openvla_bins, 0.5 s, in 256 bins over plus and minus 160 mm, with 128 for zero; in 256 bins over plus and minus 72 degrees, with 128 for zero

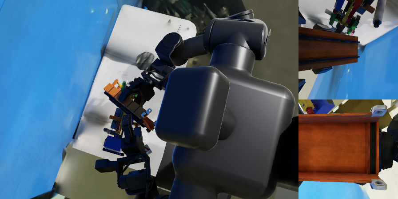R -88 29 972, -68 70 -22, -31 -55 -78, 82. L -59 75 923, -6 -81 59, -31 -54 -78, 87. Camera 1150, 0 -19 -98

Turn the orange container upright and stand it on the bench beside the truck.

169 107 131 145 155 130 98 115 173 109 126 110 129 207
